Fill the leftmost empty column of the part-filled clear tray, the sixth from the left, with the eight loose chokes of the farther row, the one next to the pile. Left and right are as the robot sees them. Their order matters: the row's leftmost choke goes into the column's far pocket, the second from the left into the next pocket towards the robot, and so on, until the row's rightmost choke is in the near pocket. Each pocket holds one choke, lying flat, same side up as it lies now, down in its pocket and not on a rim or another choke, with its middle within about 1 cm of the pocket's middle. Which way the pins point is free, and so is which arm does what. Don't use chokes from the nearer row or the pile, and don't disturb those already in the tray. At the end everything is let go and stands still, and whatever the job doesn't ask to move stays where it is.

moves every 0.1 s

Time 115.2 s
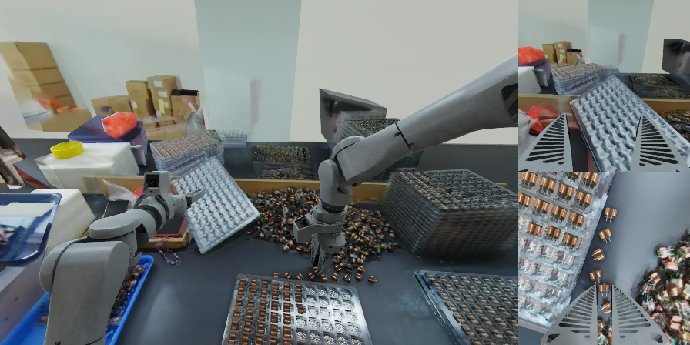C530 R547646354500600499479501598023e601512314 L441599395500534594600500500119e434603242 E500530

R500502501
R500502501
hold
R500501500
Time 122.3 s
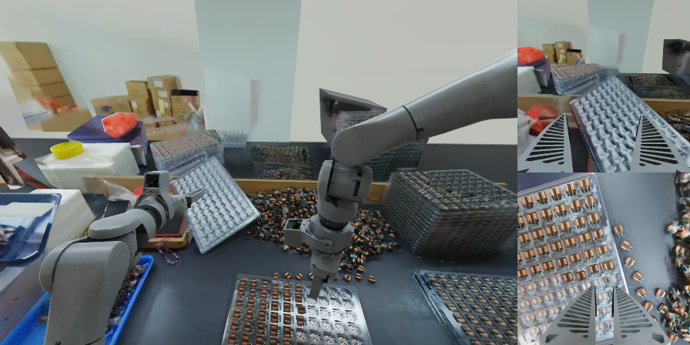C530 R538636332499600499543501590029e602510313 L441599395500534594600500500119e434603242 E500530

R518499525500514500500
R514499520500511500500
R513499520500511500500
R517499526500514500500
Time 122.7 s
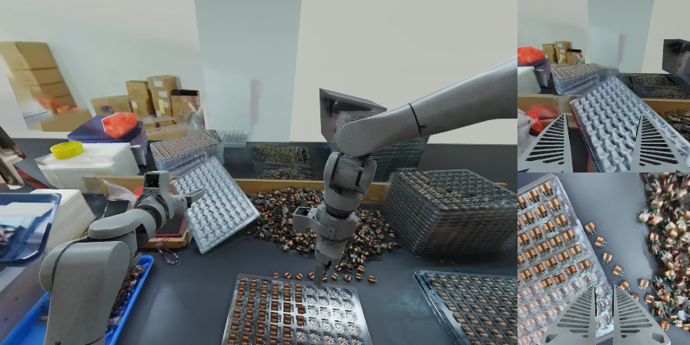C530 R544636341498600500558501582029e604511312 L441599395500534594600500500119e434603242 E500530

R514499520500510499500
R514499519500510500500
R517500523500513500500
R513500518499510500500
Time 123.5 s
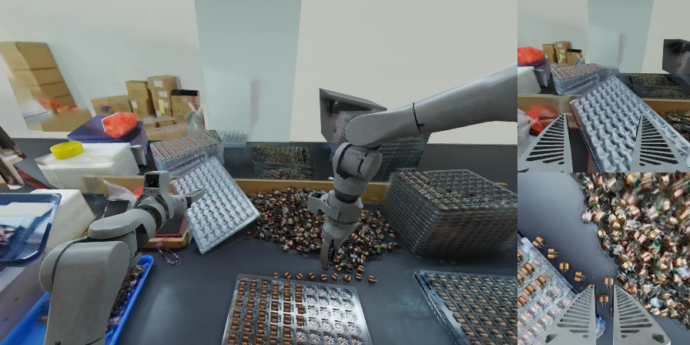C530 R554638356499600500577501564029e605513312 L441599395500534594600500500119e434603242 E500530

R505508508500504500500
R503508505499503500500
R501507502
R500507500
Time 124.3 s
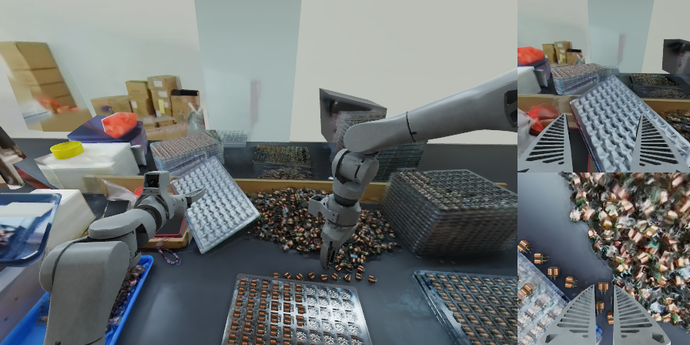C530 R556643357499600500579501561029e604516313 L441599395500534594600500500119e434603242 E500530

R500504500
R499502500
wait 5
R499501500
R499502500
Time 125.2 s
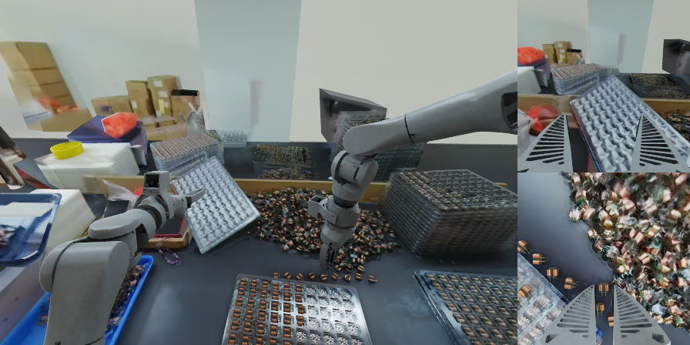C530 R555644357499600500579501561029e603517313 L441599395500534594600500500119e434603242 E500530

R499503500
R500504500
R500505500
R500505500
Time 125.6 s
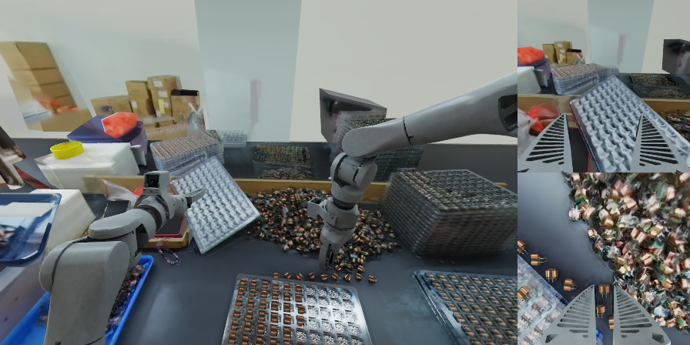C530 R555646357499600500579501561029e603518314 L441599395500534594600500500119e434603242 E500530

R500504500
R500503500
R501502500
R501501500500499500486
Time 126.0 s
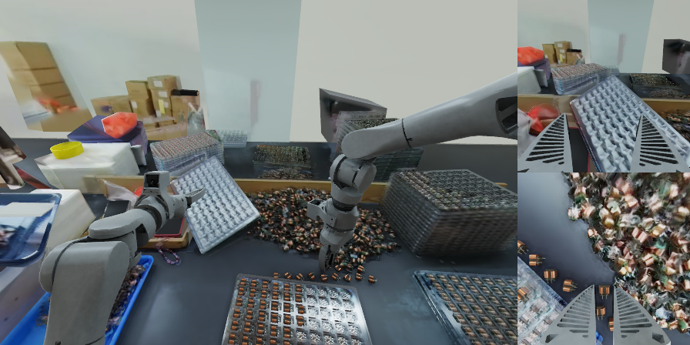C530 R555647358499600500579501561026e603519314 L441599395500534594600500500119e434603242 E500530

R501500500500500500486
R500500499500500500493
hold
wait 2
R500493500
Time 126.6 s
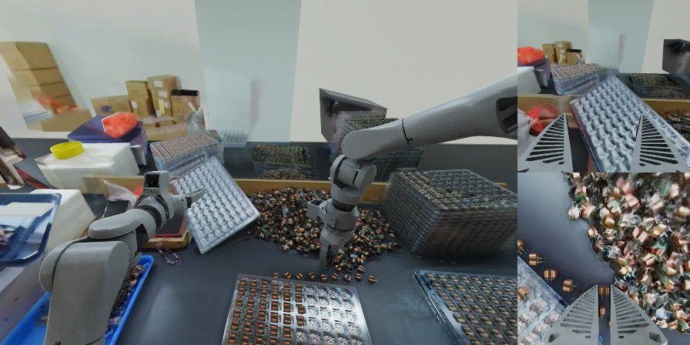C530 R555646357499600500579501561017e603518313 L441599395500534594600500500119e434603242 E500530

R500485500
R499477498500499500500
R497473496501498500500
R492475489501494500500
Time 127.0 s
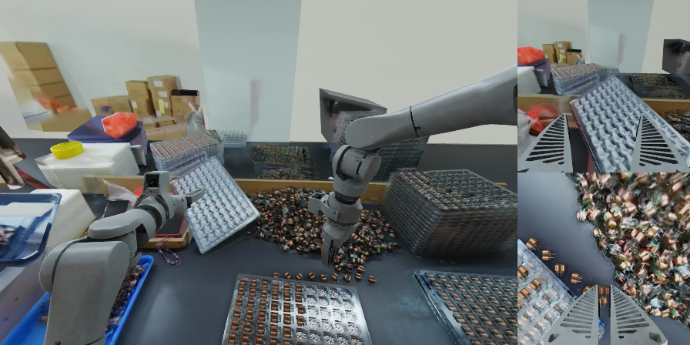C530 R554639355499600499578501563017e605514312 L441599395500534594600500500119e434603242 E500530

R488478484500491500500
R484485477500488500500
R482491473501486500500
R486495479501489500500
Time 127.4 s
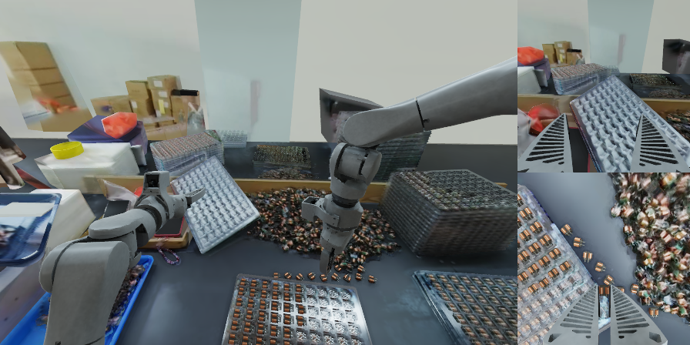C530 R549634345499600499567501575017e605510311 L441599395500534594600500500119e434603242 E500530

R484496481501490501500
R481497476501487501500
R482498475501487500500
R482498474501487500500
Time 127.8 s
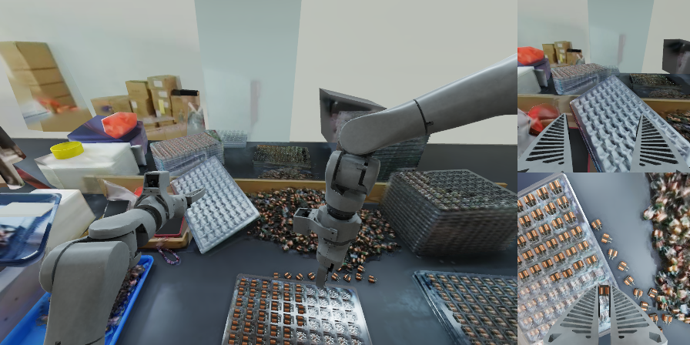C530 R542634334499600499553501585017e604509312 L441599395500534594600500500119e434603242 E500530

R480498472500486500500
R482498474500487500500
R482499474501487500500
R480499472501486500500
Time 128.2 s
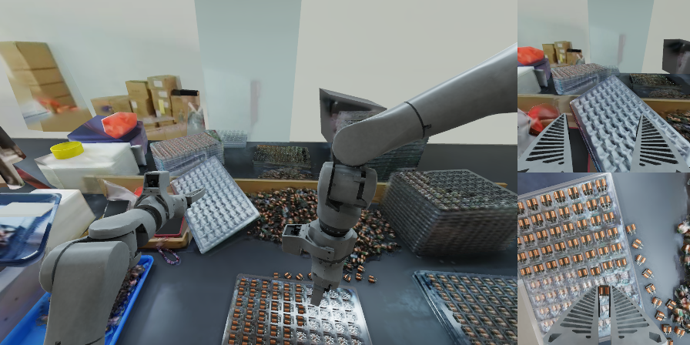C530 R535634323500600500537501593017e600508314 L441599395500534594600500500119e434603242 E500530

R481499473500487501500
R484501474499488500500e489505508
R486502478500489500500
R490503479500491500500
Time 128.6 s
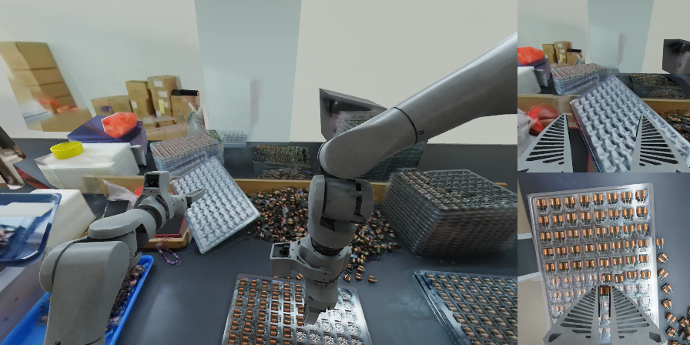C530 R529634314499600499522501598017e596508317 L441599395500534594600500500119e434603242 E500530

R493501487500495500500
R493501491500496500500
R492502491500496500500
R493502491500496500500
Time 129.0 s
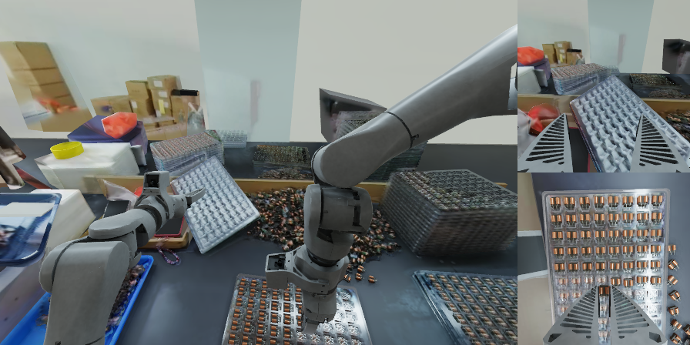C530 R527635310500600500516500599017e593509318 L441599395500534594600500500119e434603242 E500530

R495504494
R497505498
R498505499
R499505501
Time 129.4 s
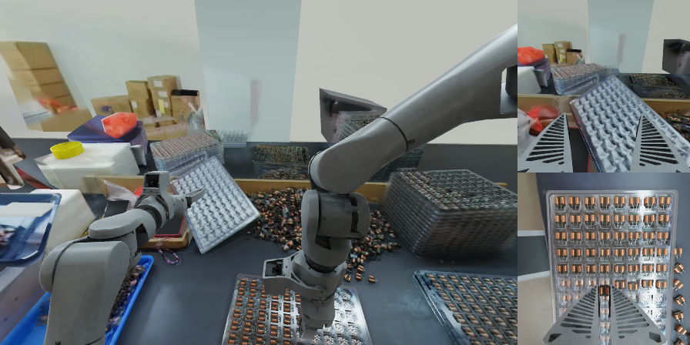C530 R526636309500600499515501599017e592510319 L441599395500534594600500500119e434603242 E500530

R500506501
R500506501
R499504501
R499502501
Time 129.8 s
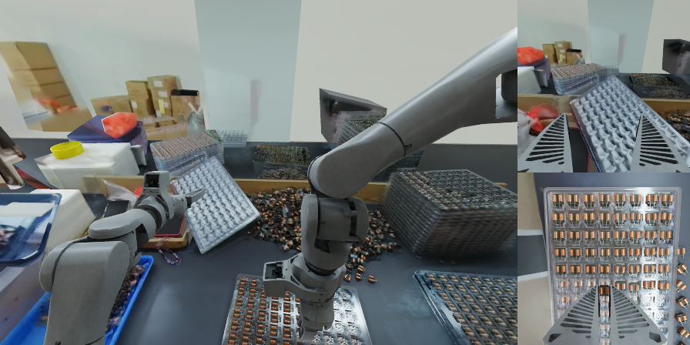C530 R526638309500600499515501599017e591511319 L441599395500534594600500500119e434603242 E500530

hold
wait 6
R500501501
R500502501
R500503500
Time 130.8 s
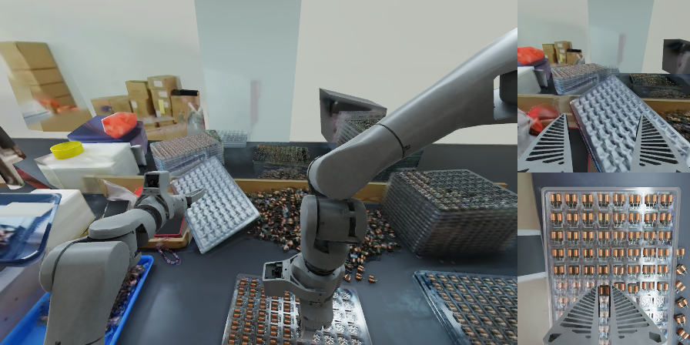C530 R526639309500600500515500599017e591512320 L441599395500534594600500500119e434603242 E500530

R499503500
R499504500
R500503500
R500503499
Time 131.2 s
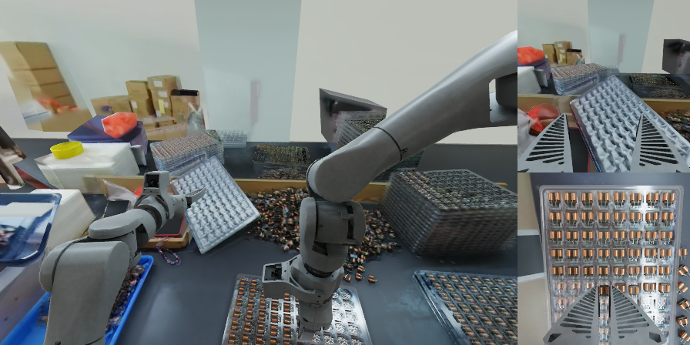C530 R526640309500600500515501599017e591513320 L441599395500534594600500500119e434603242 E500530

hold
hold
hold
hold
R500500501500500500508
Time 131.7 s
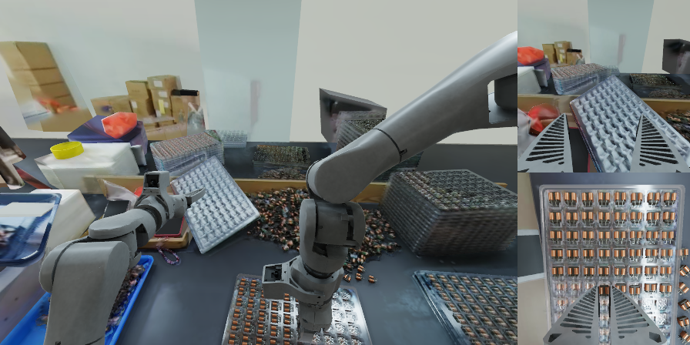C530 R526640309500600500515500599018e591513320 L441599395500534594600500500119e434603242 E500530

R500500501500500500508
R500500500499500500505
R500500499
hold
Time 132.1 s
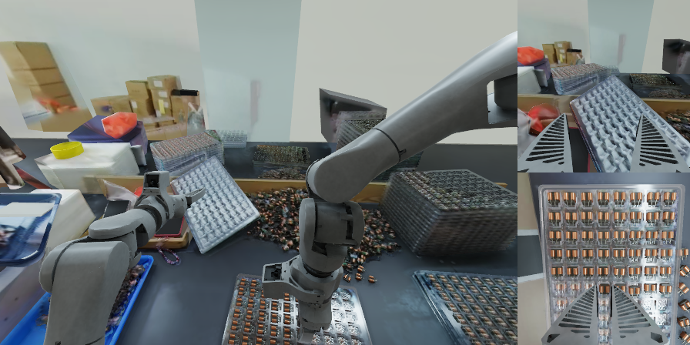C530 R526641309500600499515501599023e591513320 L441599395500534594600500500119e434603242 E500530

hold
R500494500
R500489500
R507489509500496501507
R514491518500492501507
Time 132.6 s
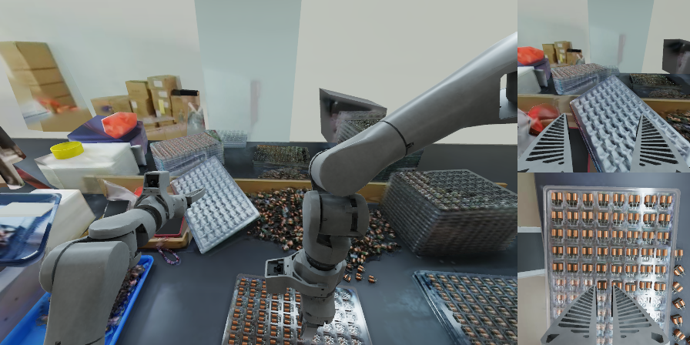C530 R528638311499600499510501599027e594512318 L441599395500534594600500500119e434603242 E500530

R520493524500490500505
R523495527500488500500
R520497522500491500500
R520498521500491500500e514487489
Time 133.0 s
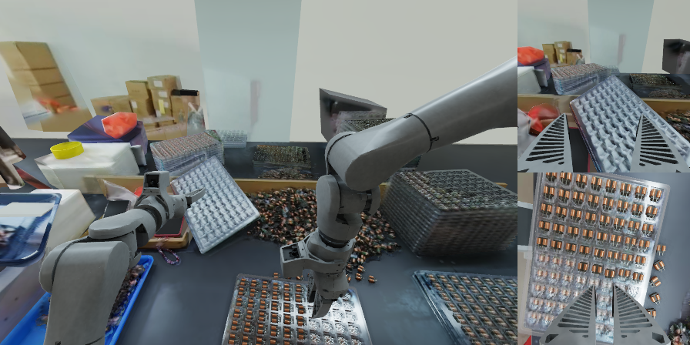C530 R536637321499600499494501600029e602512314 L441599395500534594600500500119e434603242 E500530

R522498524500489500500e514482487
R519495529501488500500
R520496530501488500500
R521497530500488501500
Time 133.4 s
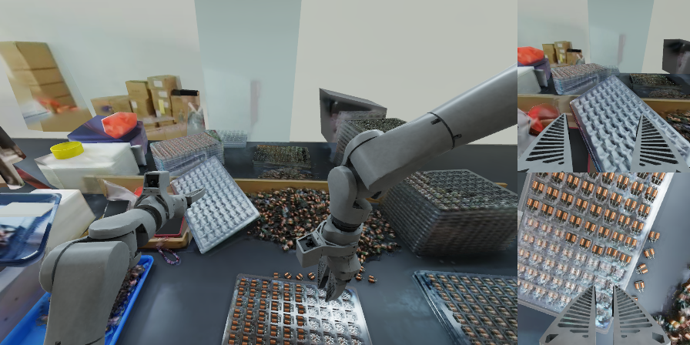C530 R546637332500600498476502597029e607506308 L441599395500534594600500500119e434603242 E500530

R520496530500488501500
R520496531501488501500
R521497531501488501500
R521497530500488500500
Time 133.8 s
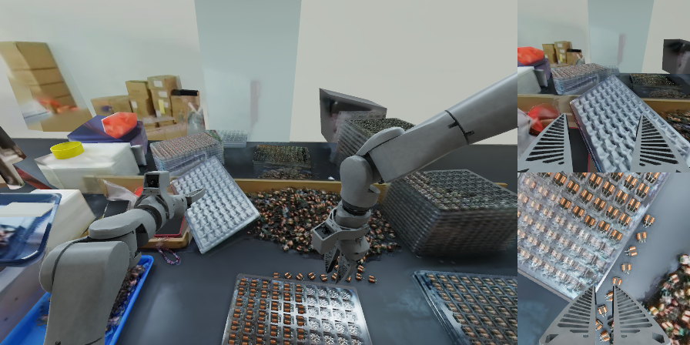C530 R555637343500600499459501591029e611502304 L441599395500534594600500500119e434603242 E500530

R520501528500489500500
R517504523500491500500e506508497
R514506517500493500500e506510498
R508505509500496501500
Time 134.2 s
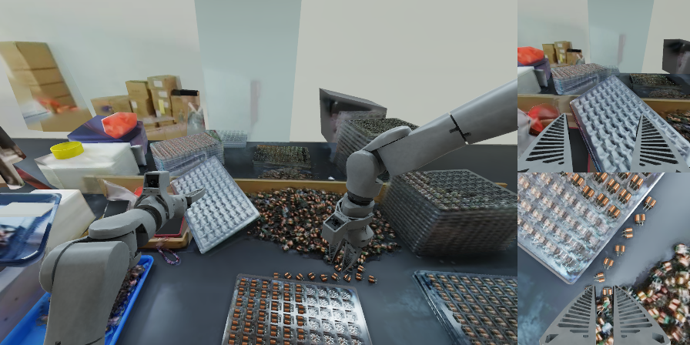C530 R562638352500600499448501585029e613504303 L441599395500534594600500500119e434603242 E500530

R507505506500496500500
R508507506499496500500
R507507506499497500500
R506506503
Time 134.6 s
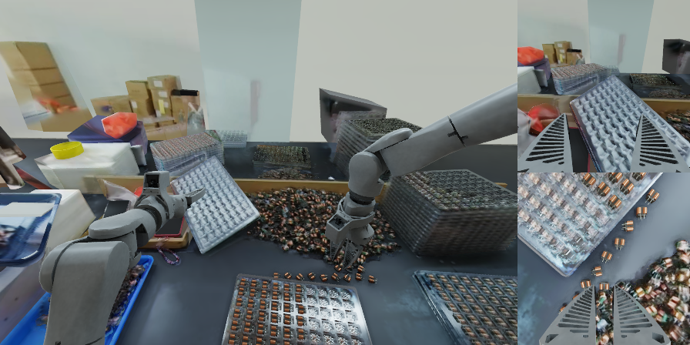C530 R564640355500600499444500583029e613506304 L441599395500534594600500500119e434603242 E500530

R503506500
R502506499
R501506500
R501506500
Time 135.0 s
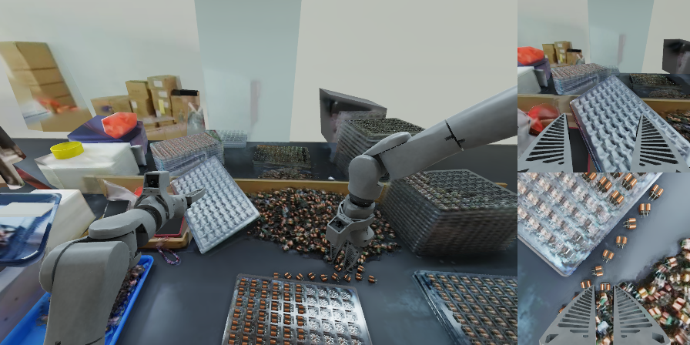C530 R564642355500600499444501583029e613507304 L441599395500534594600500500119e434603242 E500530

R501506500
R501506500
R500504500
hold
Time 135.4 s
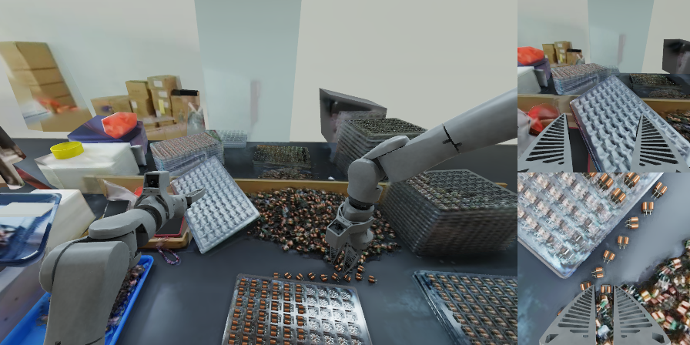C530 R564644355500600499444501583029e612508305 L441599395500534594600500500119e434603242 E500530

hold
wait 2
R501500502
R500500504500501500500
R499500503
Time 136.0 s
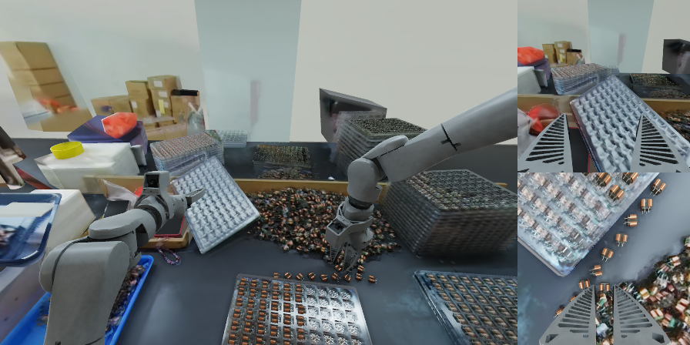C530 R565644356500600499444501583029e612509305 L441599395500534594600500500119e434603242 E500530

R499501500
R499502499
R499503499
R499504499
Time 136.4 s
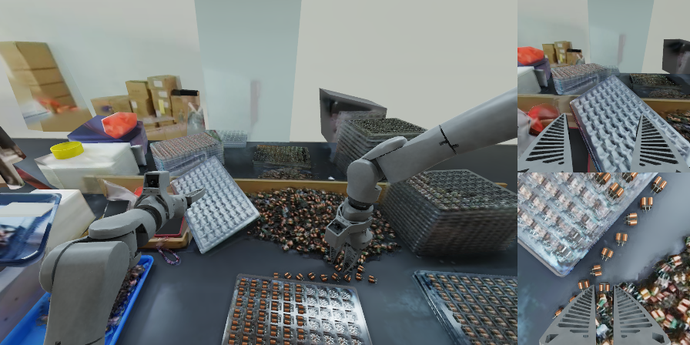C530 R565645356500600499445501583029e612509305 L441599395500534594600500500119e434603242 E500530

R498504499
R498503500
R499503500
R499502500
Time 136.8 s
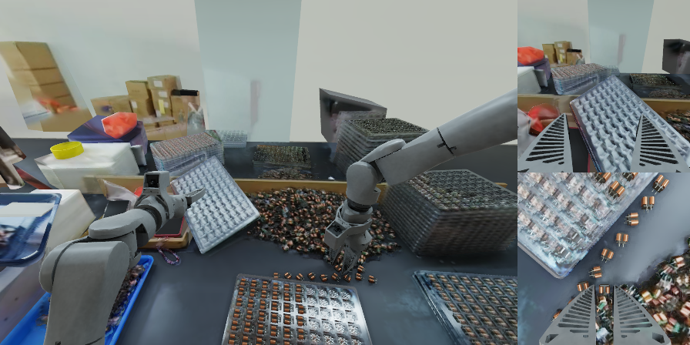C530 R564647356500600499445501583029e612510306 L441599395500534594600500500119e434603242 E500530

R499501500
R500501501500501500486
R500500501500501500485
R499500500500500500493
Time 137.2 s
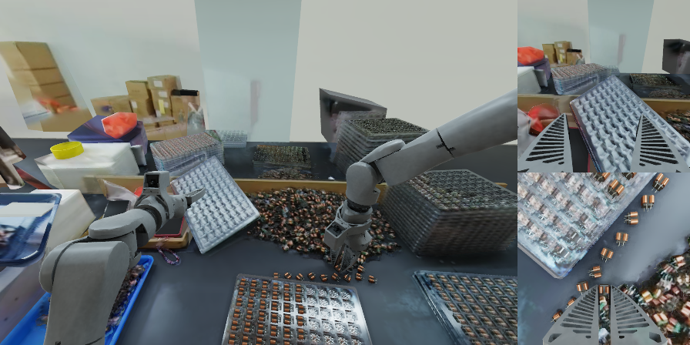C530 R565647356500600499445501584017e611510306 L441599395500534594600500500119e434603242 E500530

hold
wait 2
R500492500
R500485500
R498478498500501500500
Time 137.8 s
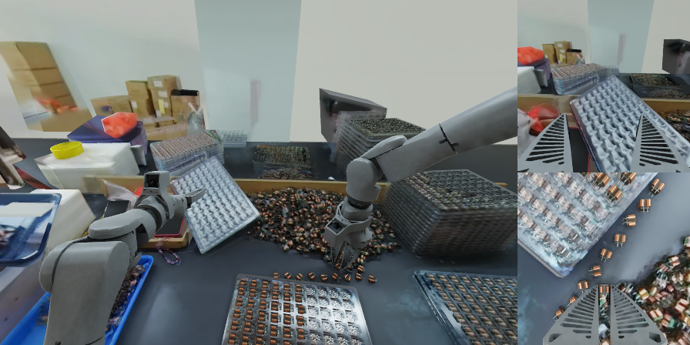C530 R564643356500600499445501584017e612508305 L441599395500534594600500500119e434603242 E500530

R497474495500502500500
R493476489501505500500
R489479484501507500500
R484487478500509500500
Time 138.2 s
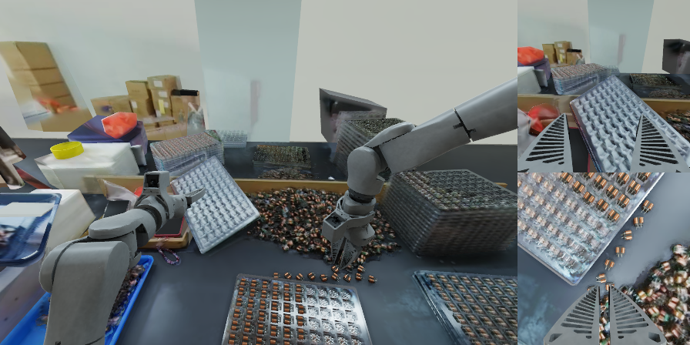C530 R560635350500600498452501588015e613503302 L441599395500534594600500500119e434603242 E500530

R481492475500510500500
R500500500500500500500
R500500500500500500500
R498500494499503500500
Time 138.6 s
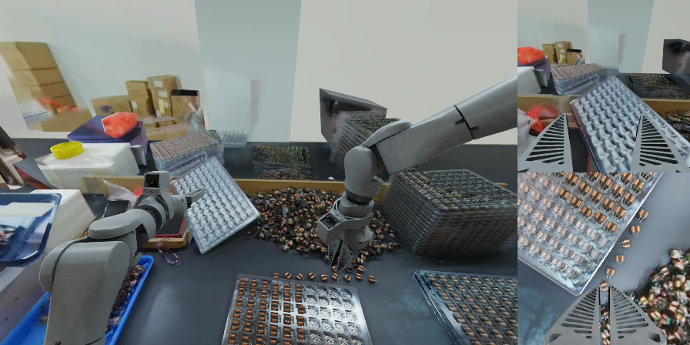C530 R557634347499600498457501590015e613502302 L441599395500534594600500500119e434603242 E500530

R498500494
hold
hold
R503500503501499499516
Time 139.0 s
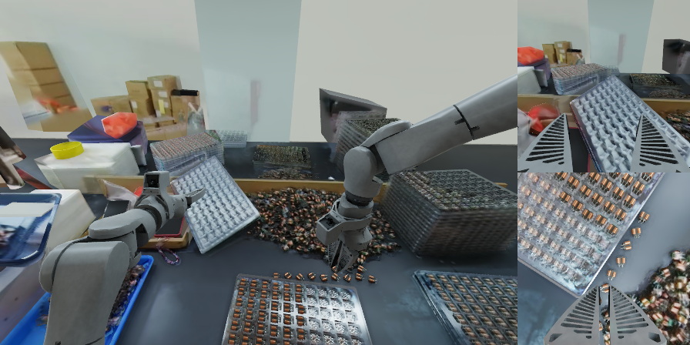C530 R557634346499600498457501590018e613502302 L441599395500534594600500500119e434603242 E500530

R506500507501498499516
R510500513501496499509
R512501516500496500500
R512507516500496500500
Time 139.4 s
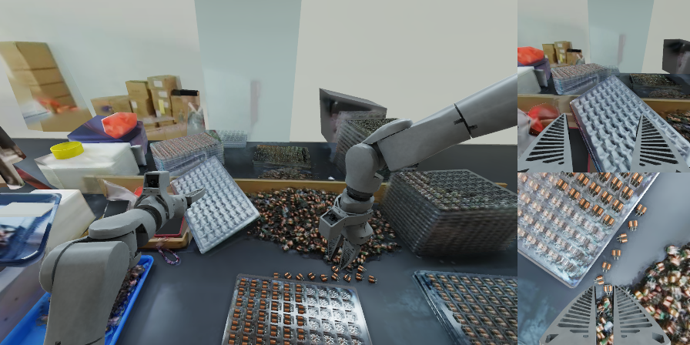C530 R560634352500600500453500588029e613503303 L441599395500534594600500500119e434603242 E500530

R511513512500497500500
R508512505
R506511503499498499500
R505512503
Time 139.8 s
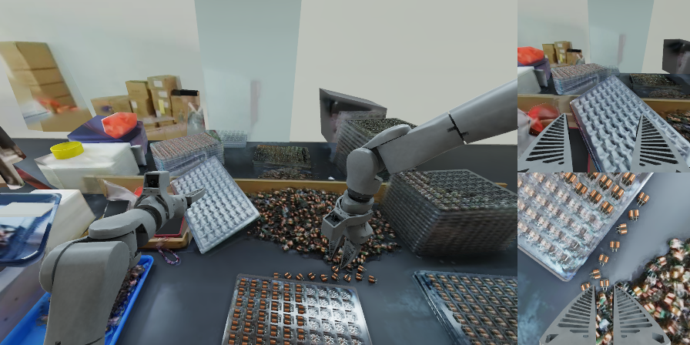C530 R562638355500600499450500587029e612505304 L441599395500534594600500500119e434603242 E500530

R504512502
R502507501
R502506500
R501506501
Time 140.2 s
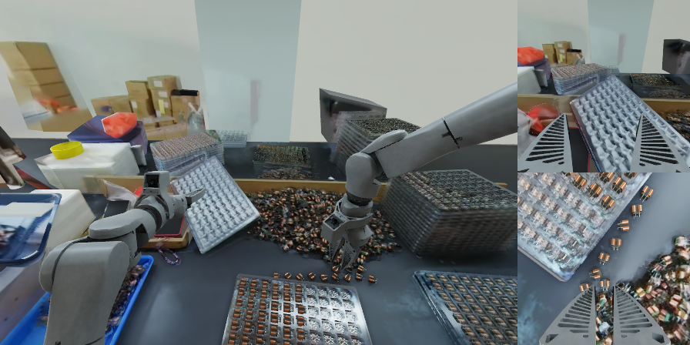C530 R563641355500600499450501587029e612507305 L441599395500534594600500500119e434603242 E500530

R501507500
R501506500
R501506500
R501506501
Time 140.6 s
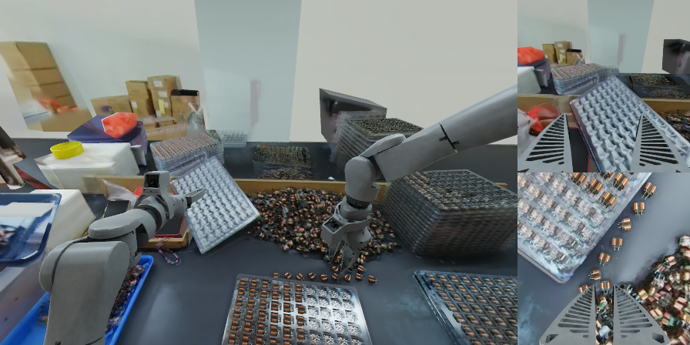C530 R563643355500600499450501587029e612508305 L441599395500534594600500500119e434603242 E500530

R501504501
R500502501
hold
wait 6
R500501500500498500500
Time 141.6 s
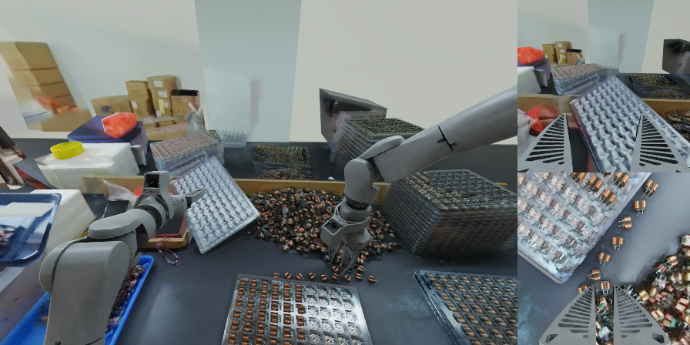C530 R563644355500600499449501586029e611509306 L441599395500534594600500500119e434603242 E500530

R499501501500496501500
R500502500500497500500
R501504499
R502506499
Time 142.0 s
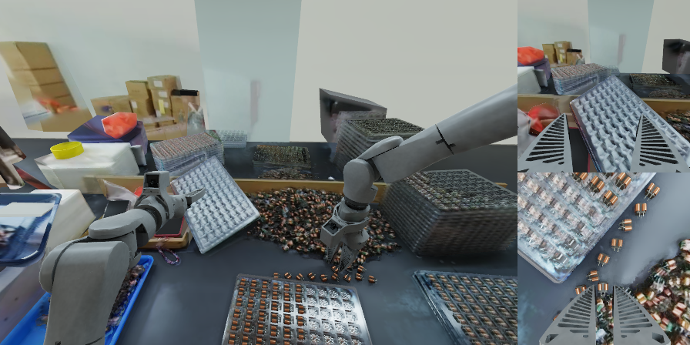C530 R562645356500600499447501585029e611509306 L441599395500534594600500500119e434603242 E500530

R502506499
R502505500
R502504500
R502503500
